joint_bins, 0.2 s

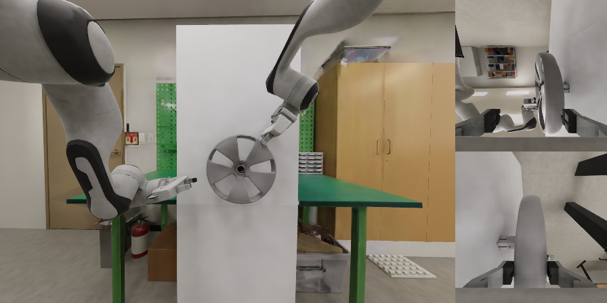R joints 10 30 -7 -89 47 114 119, 691 -95 281, 1 62 -78, -100 3 1, 41. L joints 19 65 -4 -80 -82 73 9, 643 194 118, 1 -97 22, 100 1 1, 78. Camera 119 45 254, 100 1 -2, 1 -100 1

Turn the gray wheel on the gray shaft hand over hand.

119 132 132 127 141 123 115 0 127 134 125 136 125 129 124 255
